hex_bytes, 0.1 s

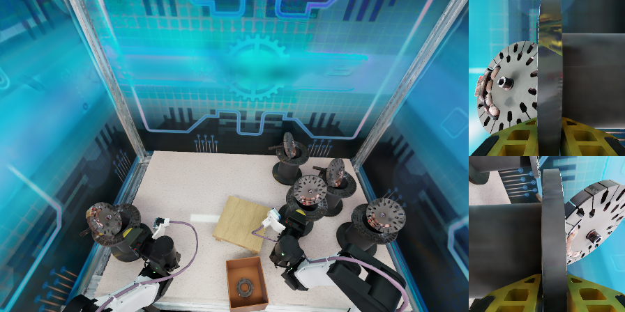R 242 714 382, 52 -1 85, 6 -100 -4, 13. L -341 704 299, -89 0 45, 0 100 0, 13. Camera 895, 1 73 68, 100 -1 0

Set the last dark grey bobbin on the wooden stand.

7F27E77FF8107FB7DEFFF807803802800800800FFF
